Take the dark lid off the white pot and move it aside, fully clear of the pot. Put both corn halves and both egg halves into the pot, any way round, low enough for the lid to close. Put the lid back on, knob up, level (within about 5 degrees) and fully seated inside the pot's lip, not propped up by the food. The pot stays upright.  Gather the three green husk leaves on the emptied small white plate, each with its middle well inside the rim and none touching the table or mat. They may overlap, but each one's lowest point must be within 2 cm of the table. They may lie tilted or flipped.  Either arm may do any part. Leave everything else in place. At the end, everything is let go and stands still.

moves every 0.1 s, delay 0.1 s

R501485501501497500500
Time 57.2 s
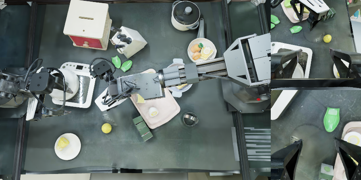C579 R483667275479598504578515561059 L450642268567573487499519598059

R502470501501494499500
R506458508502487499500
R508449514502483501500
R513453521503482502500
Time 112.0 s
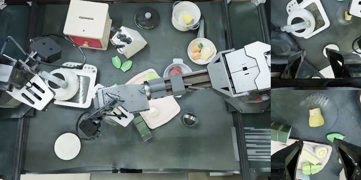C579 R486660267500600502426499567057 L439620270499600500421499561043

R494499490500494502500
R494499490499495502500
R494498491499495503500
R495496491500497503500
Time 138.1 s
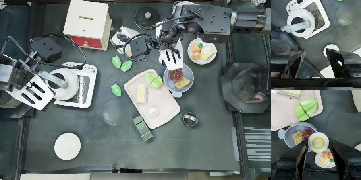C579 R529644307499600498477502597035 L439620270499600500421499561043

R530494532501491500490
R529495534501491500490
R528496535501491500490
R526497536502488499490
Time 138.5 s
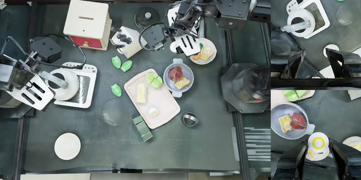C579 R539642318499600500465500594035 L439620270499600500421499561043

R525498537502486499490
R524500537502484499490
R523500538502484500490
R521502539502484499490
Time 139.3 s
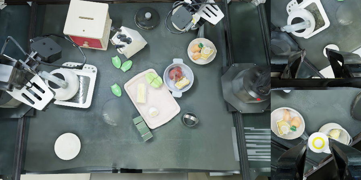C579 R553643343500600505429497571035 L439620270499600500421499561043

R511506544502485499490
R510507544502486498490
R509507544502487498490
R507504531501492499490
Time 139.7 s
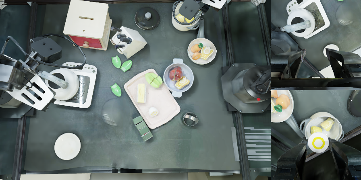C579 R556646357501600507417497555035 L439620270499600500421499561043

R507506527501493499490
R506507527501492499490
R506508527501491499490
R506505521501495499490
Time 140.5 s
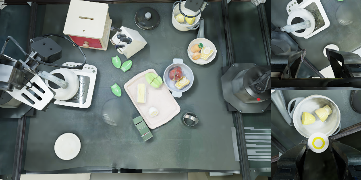C579 R558651369501600509408497538035 L439620270499600500421499561043

R504508510500496499490
R505508509500496499490
R506508509500496499490
R505508508500497499490
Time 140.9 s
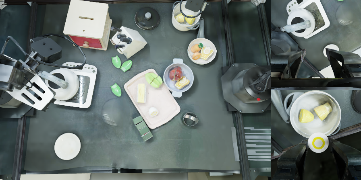C579 R557653372500599511406497533035 L439620270499600500421499561043

R505506506
R505504504
R505502502
R505502504
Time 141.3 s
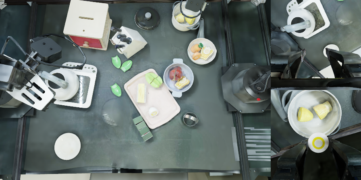C579 R557654373500599511405496531035 L439620270499600500421499561043

R506502503
R505502502
R506502503
R505502503
R505502503
R506502503
R505502503
R506502503
R505502503
R507512503499500498490
R508522503498500497490
R508530503498500497490
R508533503
R507530503
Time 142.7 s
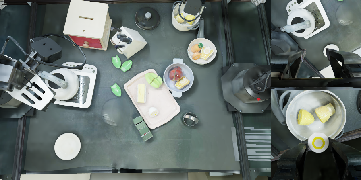C579 R558660373501599510405498530035 L439620270499600500421499561043

R507526502
R507521502
R506518502
R506512502499501499514
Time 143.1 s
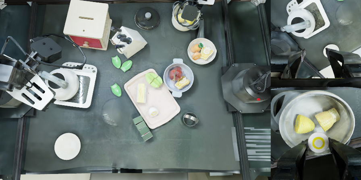C579 R558668373501599510404498529035 L439620270499600500421499561043

R506507502499501499509
R506505501499501499506
R506504501
R506503502
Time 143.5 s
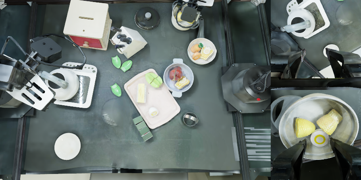C579 R558670374501599510404498529043 L439620270499600500421499561043

R506502502
R505483502
R503465502
R499446496500499500500
R495437489500497501500
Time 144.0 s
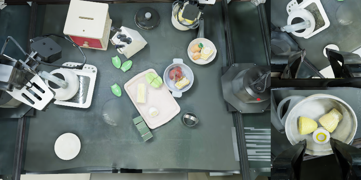C579 R559665372503600508405500530043 L439620270499600500421499561043

R491448479500497501500
R486463471500496500500
R489479480
R490488476500498500505
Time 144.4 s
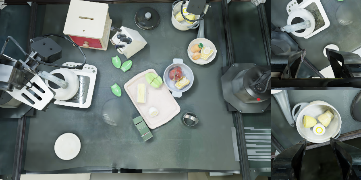C579 R556649365502600508404500527043 L439620270499600500421499561043

R491491471499499500505
R488492464499498500505
R486495460499497500500
R487496461
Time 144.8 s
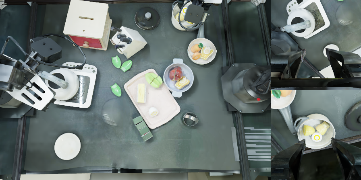C579 R552646355501600508403499525049 L439620270499600500421499561043

R488497461499498500500
R488498461499497500500
R488498461499497500500
R487499460499497500505
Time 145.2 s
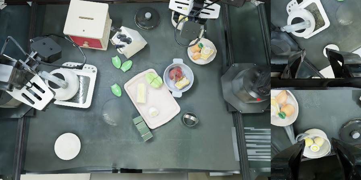C579 R547646341500600507403499523049 L439620270499600500421499561043

R487500460499498500505
R487501461499498499505
R487501461499497499500
R487502461499497499500
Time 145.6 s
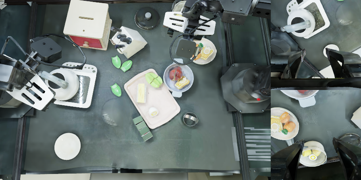C579 R542646327500600507402498520055 L439620270499600500421499561043

R487502461499497500500
R487503461
R487503461499497500500
R487504462499497499500
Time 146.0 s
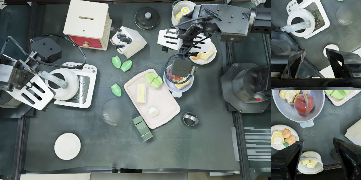C579 R537646313499600506402498518055 L439620270499600500421499561043

R487506462498497499500
R486507462498497499500
R484507462499497500500
R483507462499497500500
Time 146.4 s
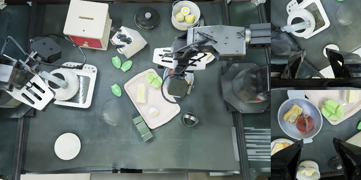C579 R534648299499600504401498514055 L439620270499600500421499561043

R482507462499497500500
R483507462499497500500
R483508462499497500500
R482508462499497501500
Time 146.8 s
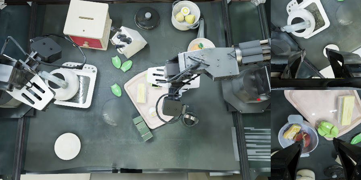C579 R529651285499600503401498511055 L439620270499600500421499561043

R482509462499497501500
R487506475
R489507479
R489508480500499500500
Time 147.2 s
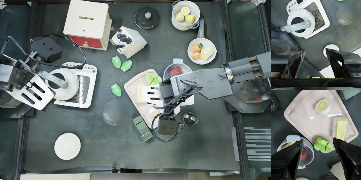C579 R525654273498600502400498508055 L439620270499600500421499561043

R489509478
R491505484
R492507490500498500500
R492508493
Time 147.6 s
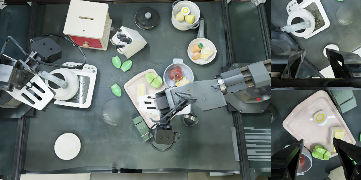C579 R523657267498600502400498506055 L439620270499600500421499561043

R493509493
R494507493499499501500
R494506493
R495507494
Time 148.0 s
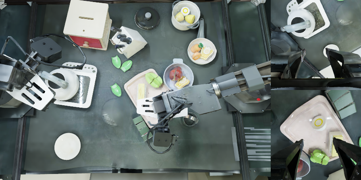C579 R521660265497600501400497505055 L439620270499600500421499561043

R497507495
R497507495500499500500
R498505496
R498503498
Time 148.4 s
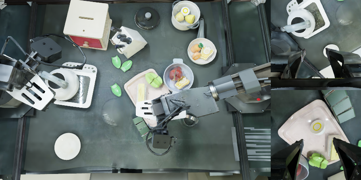C579 R521662264497600501400497504055 L439620270499600500421499561043

R499502499
hold
hold
hold
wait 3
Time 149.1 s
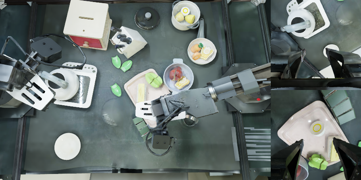C579 R521662263497600501400497504055 L439620270499600500421499561043

hold
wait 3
R499503501499494501500
R499507502499487503500
R500511504499483504500
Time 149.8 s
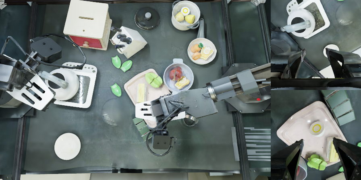C579 R520663263496600500400496499055 L439620270499600500421499561043

R502513505499481504500
R502514506499482504500
R502515506499484504500
R500518507499491503500
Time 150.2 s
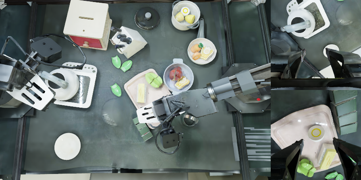C579 R519667263491600498404491474055 L439620270499600500421499561043

R500522507
R502523506
R503521505
R504513505501501499464
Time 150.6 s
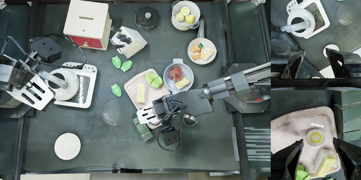C579 R518673263489599496406488468055 L439620270499600500421499561043

R504508506501501499464
R503504505500501499477
R504504505500501499486
R505504505500501499486
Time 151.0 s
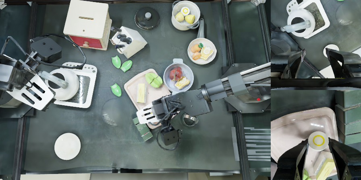C579 R518675263488599497406488468034 L439620270499600500421499561043

R504504505500501499486
R505505506
R504504505
R504504505
R504504505
R505505506
R504486506501502498490
R504468507501503498490
R508453518500504499490
R509445527500505501490
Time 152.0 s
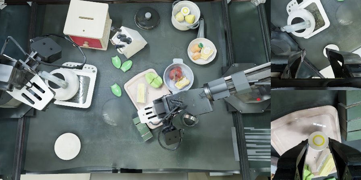C579 R520670264492600498405491469034 L439620270499600500421499561043

R512455535500505500490
R512466535500504501490
R514476536500503501490
R516482537
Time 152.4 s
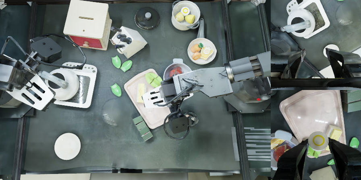C579 R524656275491600498404491473034 L439620270499600500421499561043

R518486538500503499490
R519488538500503499490
R519488537500503499490
R518488537500503499490
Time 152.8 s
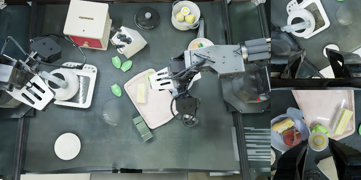C579 R529651288491600499403491475034 L439620270499600500421499561043

R520490537499503499490
R519491538499503499490
R519491538500503499490
R519492537500503499490
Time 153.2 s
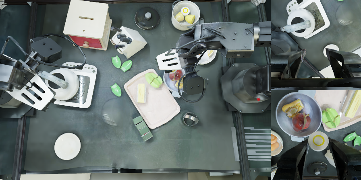C579 R534647301492600499403492478034 L439620270499600500421499561043

R519493537500503499490
R519493537500503499490
R519495538500503499490
R517495537500503499490
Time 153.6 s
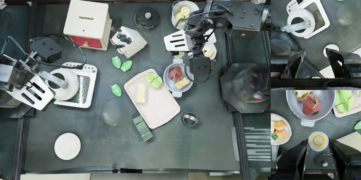C579 R540645314493600500402493480034 L439620270499600500421499561043

R516495538500503499490
R515494539500503500490
R515497540500504499490
R515499540500505499490
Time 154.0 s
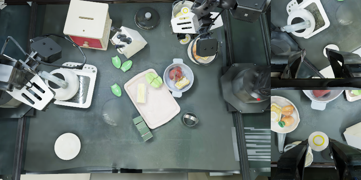C579 R545643327494600500402494482034 L439620270499600500421499561043

R515503540500505498490
R515504541500506498490
R514506541500505498490
R514508540500505498490
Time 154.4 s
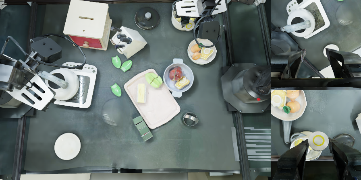C579 R550644341496600501401496488034 L439620270499600500421499561043

R509506526500503499490
R508507523501503499490
R507508523
R508509524500502499490
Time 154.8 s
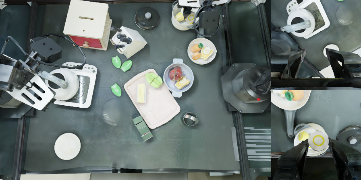C579 R553647350497600501400497492034 L439620270499600500421499561043

R508505518
R505507513501502500490
R504509511501502500490
R504510510
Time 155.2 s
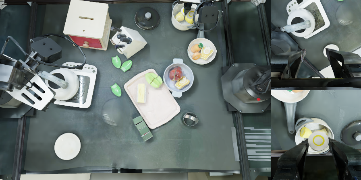C579 R554649355497600501400497494034 L439620270499600500421499561043

R506510507
R506509507500502499490
R505508506
R506509505
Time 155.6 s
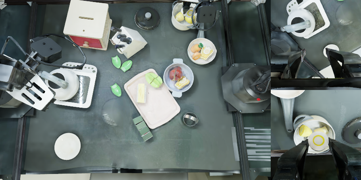C579 R554652358497600502400497495034 L439620270499600500421499561043

R506509504
R506507503
R506505501
R505504501
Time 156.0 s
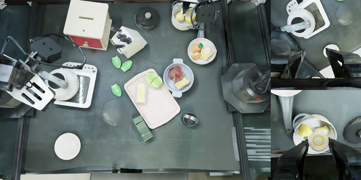C579 R555653359497600503400497496034 L439620270499600500421499561043

R505504500
R505503500
R505502501
R505502500
R505502500
R505503500
R505503500
R505503500
R505502500
R505502501
R505502500
R505503500
R505512501499501498490
R506522502499501497490
R506530501499500497490
R506534500
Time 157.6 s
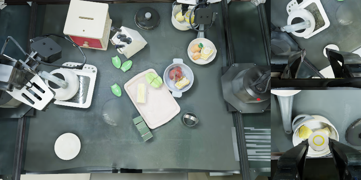C579 R555658360498600502400498495034 L439620270499600500421499561043

R505530500
R505527499
R504522499
R505519499
